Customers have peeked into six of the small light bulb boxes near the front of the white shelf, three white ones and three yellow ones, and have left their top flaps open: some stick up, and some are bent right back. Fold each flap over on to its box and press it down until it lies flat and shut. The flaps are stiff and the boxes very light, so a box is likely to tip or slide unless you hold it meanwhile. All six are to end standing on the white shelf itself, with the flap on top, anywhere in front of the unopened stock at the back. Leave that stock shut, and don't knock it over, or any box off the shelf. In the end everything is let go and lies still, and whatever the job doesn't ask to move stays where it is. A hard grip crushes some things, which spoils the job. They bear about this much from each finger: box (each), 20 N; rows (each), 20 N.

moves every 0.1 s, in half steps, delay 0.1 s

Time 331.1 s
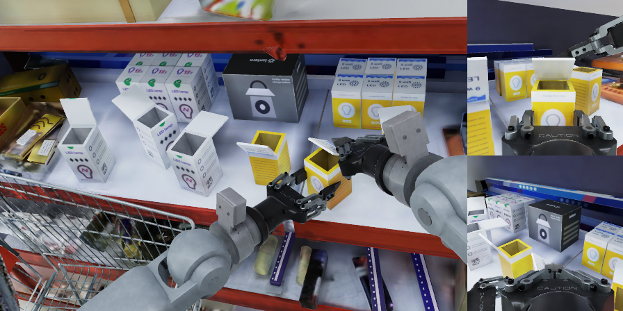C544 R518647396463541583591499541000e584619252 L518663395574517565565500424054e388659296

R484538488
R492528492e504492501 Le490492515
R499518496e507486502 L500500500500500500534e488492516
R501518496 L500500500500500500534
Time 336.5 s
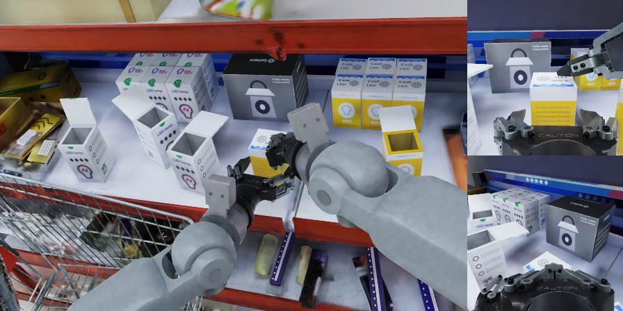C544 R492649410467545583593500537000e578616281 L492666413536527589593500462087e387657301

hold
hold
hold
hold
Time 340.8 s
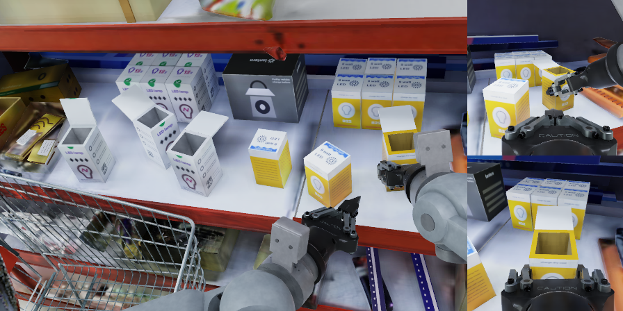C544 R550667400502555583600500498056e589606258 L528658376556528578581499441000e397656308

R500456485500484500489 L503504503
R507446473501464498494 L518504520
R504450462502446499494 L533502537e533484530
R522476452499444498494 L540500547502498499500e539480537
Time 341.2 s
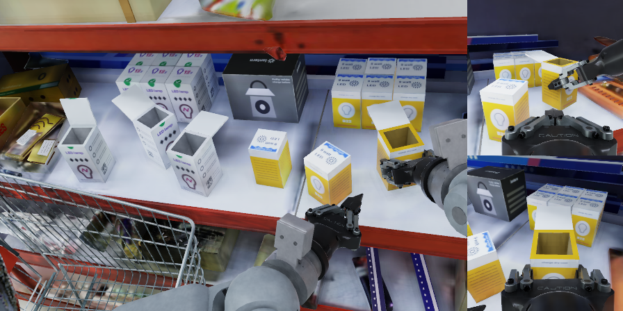C544 R547660395483555582598500520054e592599253 L530659379556528578581500441000e399654311

R525496454499444498504 L538502550
R522524459499448498500 L536508548
R521544463501452498500e495526518 L530504556
R515548477500470500500e493532521 L518500543
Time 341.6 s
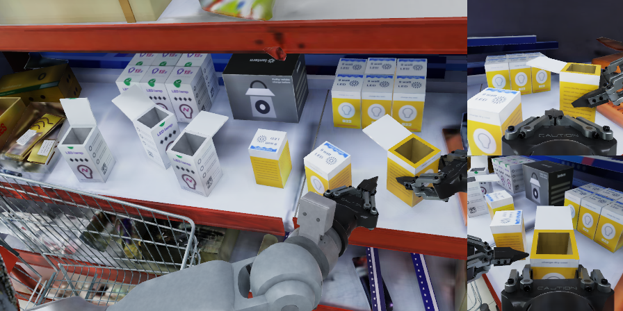C544 R549661385451556567580499560054e593594249 L538660388556528578581500441000e406651317

R512544492499488502500 L509498525
R505522496 L505498509e499486519
R504508499 L502494506e496486518
L501496502
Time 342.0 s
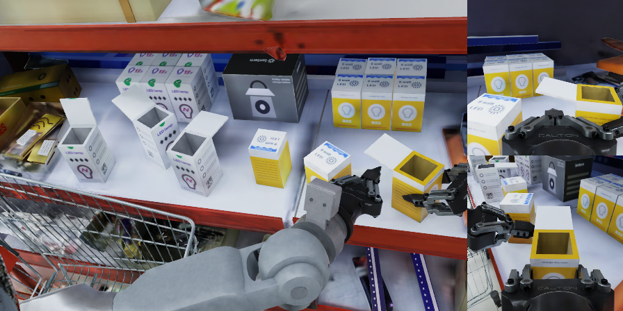C544 R550667383444555561574500568054e592598252 L540660393556528578581500442000e409649320

hold
hold
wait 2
L501472504
L500446506
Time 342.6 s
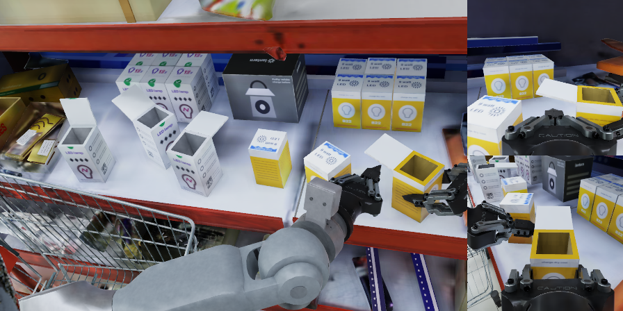C544 R550667383443555561574500568054e592598252 L540660393556528578581501442000e409648321

L516418491501508498500
L532410473501516496500
L550442449501524496500e499468535
L563478433501528498500e501470533
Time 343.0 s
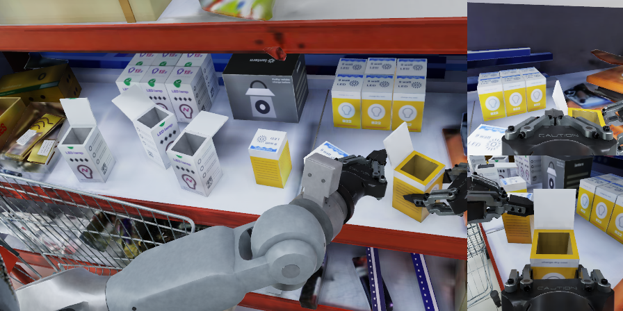C544 R550667383444555561574500568054e592598252 L544646390562528574577500436000e409645325

L547524444501524502500
L533548462501518502500
L513544486501508502500
L501536498
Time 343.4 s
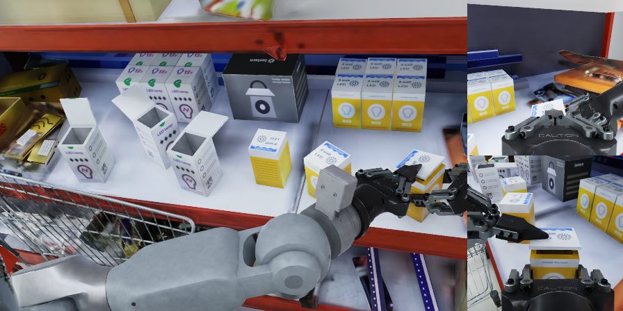C544 R550667383444555561574500568054e592598252 L553650380572527564566500425000e409641328

R498502499500500500534 L500518500e496492509
R500502500500500500534 L499518498e495488512
R500500500500500500525 L492494492
R498498501502500499508 L484468488
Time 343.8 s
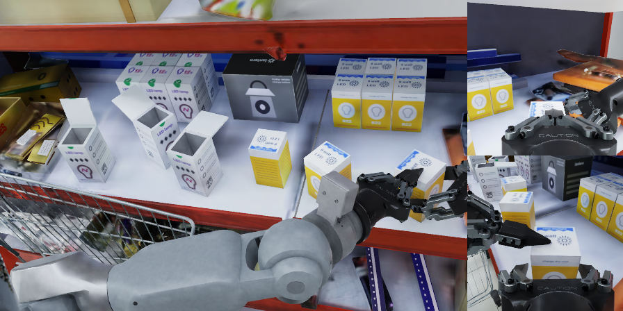C544 R550668383444555561574500568083e592598252 L553651379573526564566500425000e409640330

L489472491
L499482498
hold
hold
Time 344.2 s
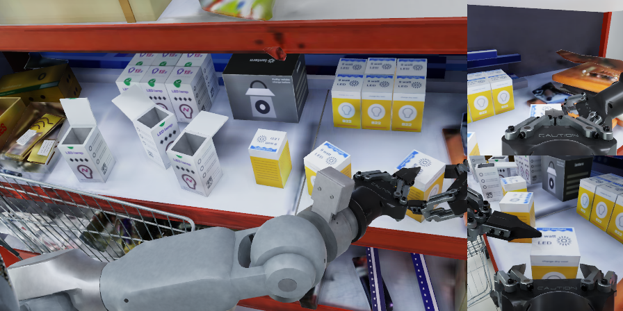C544 R550667383444555562574500568087e592598252 L552648378573527563566500425000e407640330

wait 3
R496488507 L483496507500500500514
R490474517 L468492513498498501507
R478448533505500503500 L440486525499496502512
R463430545508500506500 L421478528498494501508
R453430550508500508492 L400478537498492501520
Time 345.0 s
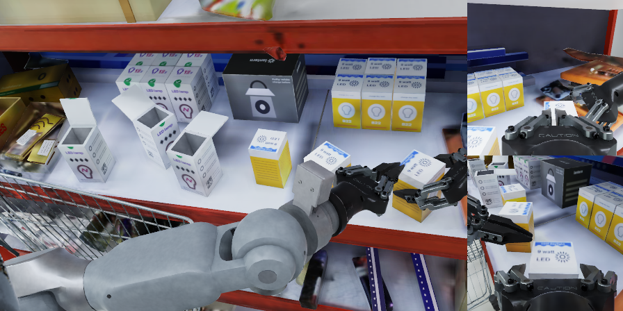C544 R548662386443554562574499567087e592599254 L542647381571529564567500426010e400639331

R448434553511498509492 L396478537499492502516e411478499
R447450558511496511478 L386482537499492502525
R449462564512496513482 L382478540499492502518
R451478565514496513471e475546552 L381482543497490503525
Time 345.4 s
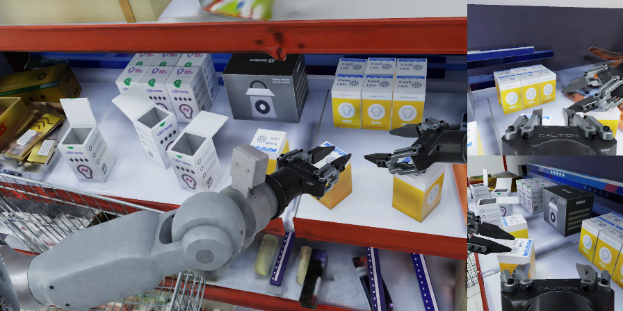C544 R536650397439545565572500569071e590602261 L519643390566532568572500431037e382634330

R453488563513496511479e471550553 L386484539496490501517
R452502559509496510470 L388490537498492501524
R451506557507494511479 L388492537499492502517
R447504558504492507470 L388496539497490503524
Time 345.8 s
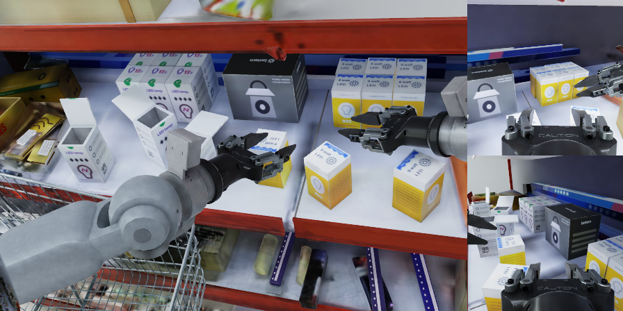C544 R525648410433534566570499572036e584611273 L495641399560535572577500436065e363628325

R446506560503492503479 L388494539497490503517
R438504562502490501483 L389500541497490503518
R436508561500490500492 L387504543496490501511
R453504548498492499491 L417510531498492501507
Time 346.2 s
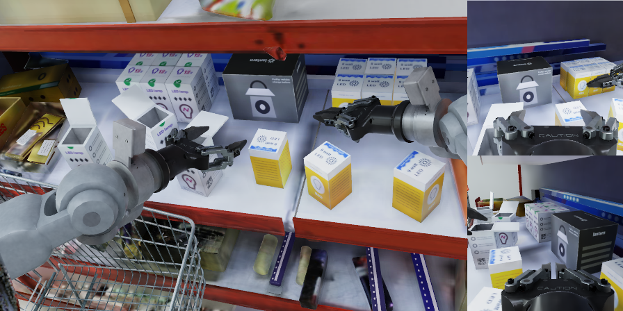C544 R512650421427531561564500577006e576615287 L472641408554538575581500441090e348619318

R472504533 L444512522499494502500
R493502519e482508517 L479508506
R498502507e489510505 L491502505
hold
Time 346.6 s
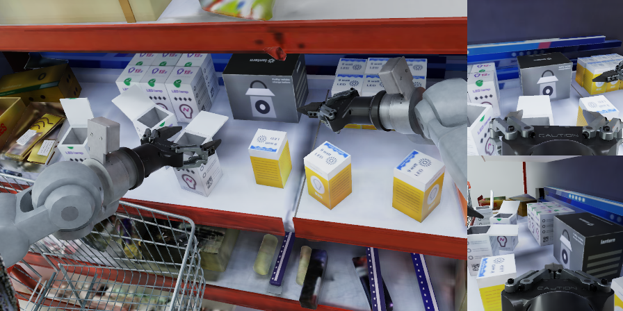C544 R506650427426532559562499579000e570616295 L462642412551539576583500444094e342615314

hold
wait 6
R485502512499496498504 L485498500
R470504527499492498500 L473496501498496501500
R447504541499490498500 L460520505499492502500
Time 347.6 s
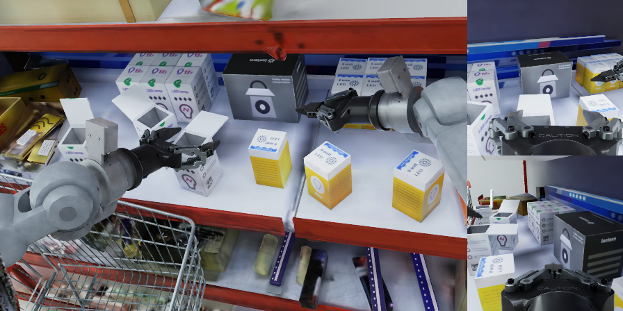C544 R504651428425533557560500580000e567616297 L460642412551540576583500445094e341615313

R440512547499492498500 L459544503499492502500
R450512536502494499500 L474570503498496501494
R467512523 L493576506498498501494
R487510514 L500564506499500502489
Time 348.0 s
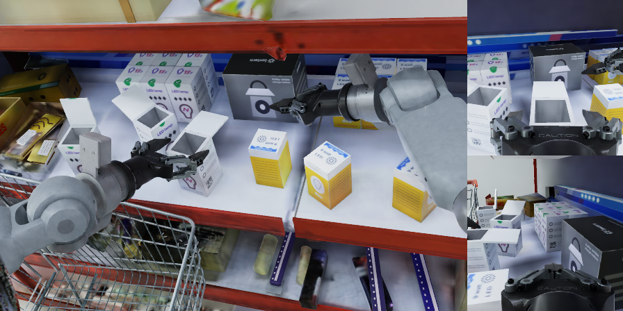C544 R492653435421533552555500583000e557615308 L454651413548540578585500448092e339615310

R490504509 L504540505500502500489
R493498506 L499518504500500500489
R497496505 L500510500500500500489
R501494504500498500500 L504502499500500500489
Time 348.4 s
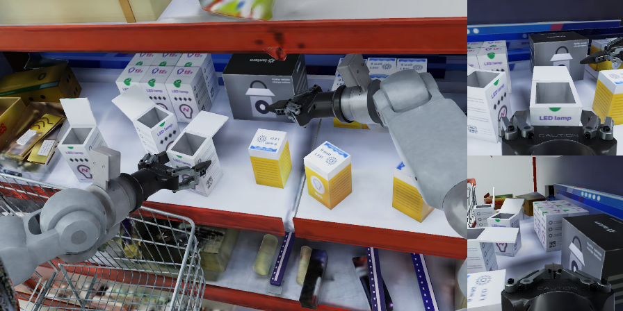C544 R490655437422533552556500583000e555616310 L454658414548540578585500448077e341617310

R502496506 L501502498500500500489
R502494506 L501502498500500500489
R499496504 L501502498500500500489
R499498504 L508480506500500500489
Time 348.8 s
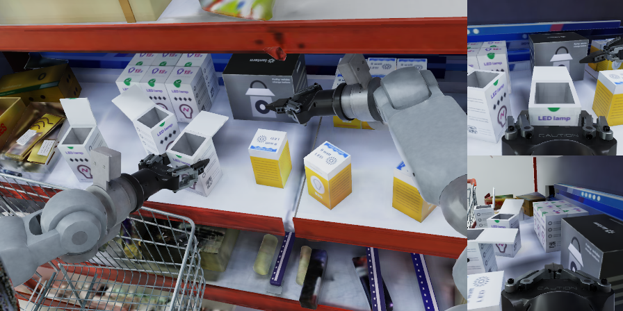C544 R490654437421533552555500583000e554615311 L454658414548540578585500448063e341617310

R499500504 L516458512500502500489
R490504515501498498500 L548450539500504500494
R478508525501496498500 L571452564502504499494e567536556
R469512523 L572492567501502498494e576542552
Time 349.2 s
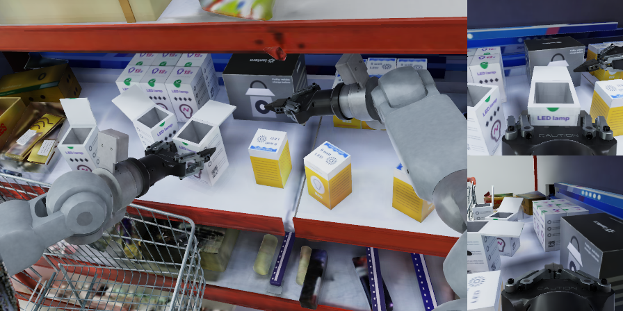C544 R488656439421534551554500584000e551615313 L461653418549542577584500446062e346619315

R474520518501504502500 L563528564501500498504
R486516508 L538542541
R489508499 L516538521
R496498499 L503518510
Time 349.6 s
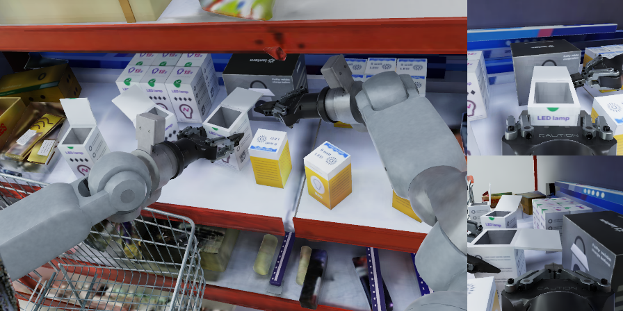C544 R484659442421533552555500584000e546615316 L472657428550541576584500445062e358626323

R498496499 L503504503
hold
hold
R501496502
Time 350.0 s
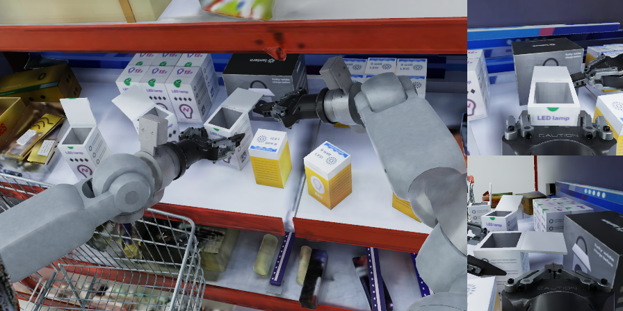C544 R483659441421533552555500584000e546615316 L473658429550540577584500446062e359626323

R501496502
hold
R501472504503502503500
R502446506506502507500
R493422498513498517500
R485410490517494524500
R471428460512486522500
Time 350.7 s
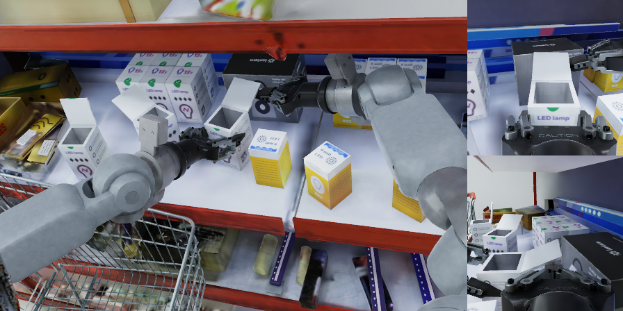C544 R483647442419523554555500584000e549616314 L473658429550540577584500446062e359626323

R458448437509480516500
R451486426504476505500
R448520425499474496500
R462542446497480488500 Le495490505
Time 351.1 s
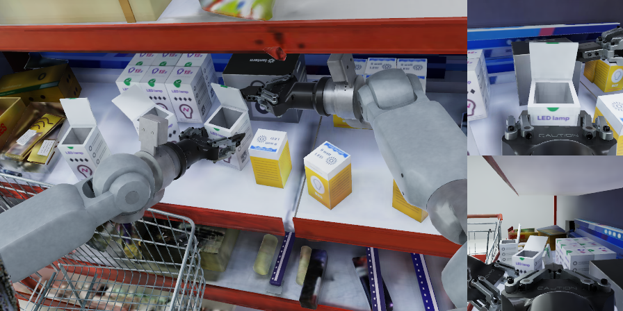C544 R475639430410513542543500590000e552618311 L473658429550540577584500446062e359626323

R476554465493486483500 Le495488505
R487542483495492489500
R494526493e488510501 L496500501
R500518500e491510498 L496500501500500500534
